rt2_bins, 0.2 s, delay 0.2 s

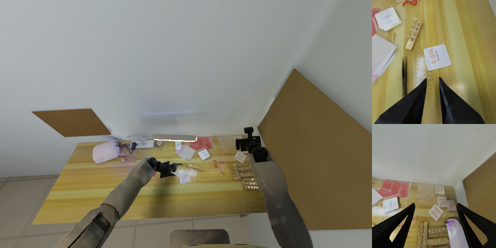R 609 -288 276, 82 -8 -57, 2 -99 16, 89. L 488 176 55, -3 -61 -79, -100 7 -2, 26. Base. Camera 161 61 978, 64 2 -77, -1 -100 -4

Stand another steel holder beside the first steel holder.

0 128 128 128 128 128 128 2 137 110 128 129 129 128 178 128 128 128
